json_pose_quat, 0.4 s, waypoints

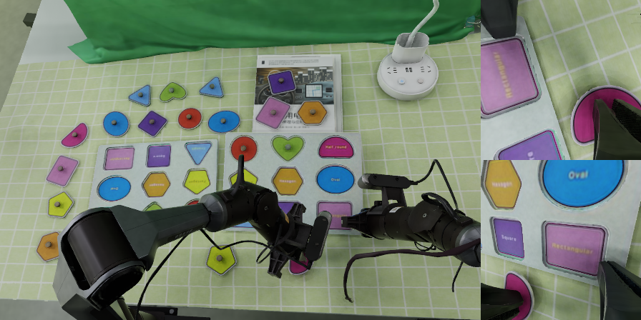R 227 -137 24, 25 40 -88, 10 -92 -39, 1. L 157 -22 31, -19 -38 -91, -94 33 6, 12. Camera 1 -5 837, 41 13 -90, 6 -99 -12
{"right": {"position": [0.227, -0.137, 0.024], "rotation": [0.202, -0.970, -0.022, -0.132], "gripper": 0.001}, "left": {"position": [0.157, -0.022, 0.031], "rotation": [0.192, 0.568, -0.794, 0.102], "gripper": 0.012}}

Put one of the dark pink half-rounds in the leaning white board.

{"right": {"position": [0.226, -0.139, 0.022], "rotation": [0.197, -0.972, -0.023, -0.129], "gripper": 0.002}, "left": {"position": [0.240, 0.021, 0.066], "rotation": [0.082, 0.816, -0.564, 0.098], "gripper": 0.008}}
